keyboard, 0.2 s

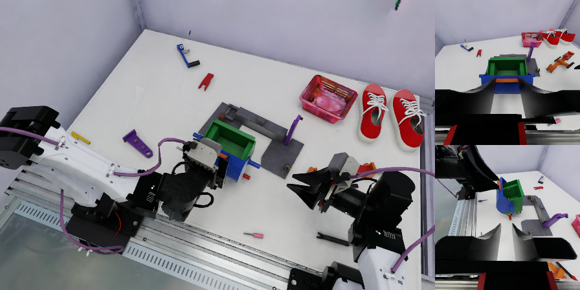R 187 628 292, -82 9 56, 56 -2 83, 26. L 3 621 363, 48 5 88, 88 5 -48, 54. Camera 800, 1 85 53, 100 -1 0

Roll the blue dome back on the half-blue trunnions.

R> x1 L> d1 r3 w1 k2 j1 x41
